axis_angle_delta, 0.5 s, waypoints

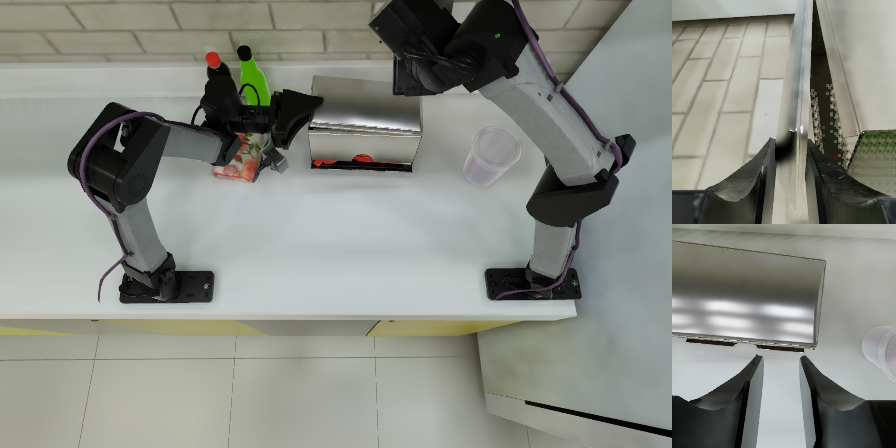R 296 -101 323, 72 2 -69, 4 -100 1, 26. L 344 66 182, -5 -100 0, 4 0 -100, 19. Camera -158 25 878, 33 0 -94, -1 -100 -1

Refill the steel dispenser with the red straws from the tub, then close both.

right position: 0.0 0.0 0.0; rotation: -0.83 0.56 0.02 0.1; gripper: 2.6
left position: -0.3 0.3 -0.3; rotation: 0.47 0.88 0.00 3.1; gripper: 0.0
